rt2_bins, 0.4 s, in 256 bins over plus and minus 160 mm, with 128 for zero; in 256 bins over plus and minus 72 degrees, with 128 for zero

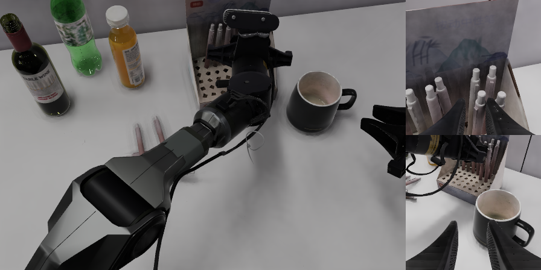R 306 -266 170, 74 57 -36, 61 -79 0, 25. L 533 -119 128, 90 -20 -40, -23 -97 -2, 18. Camera 13 38 697, 49 -7 -87, -13 -99 0

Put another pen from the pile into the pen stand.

0 128 128 128 128 128 128 191 113 133 129 130 128 127 211
